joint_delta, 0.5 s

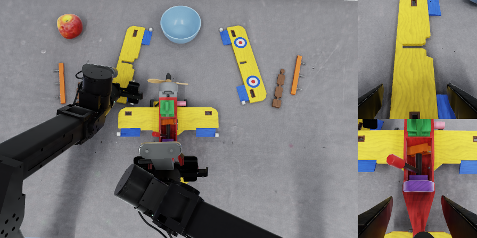R joints 63 105 74 -36 36 54, 280 19 104, 65 2 -76, 2 -100 -1, 57. L joints -17 118 67 10 -6 -4, 508 164 31, 74 -13 -66, -17 -99 0, 70. Camera 145 -8 766, 32 0 -95, 1 -100 0

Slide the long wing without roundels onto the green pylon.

R500500500500500500501 L499501501516494499501
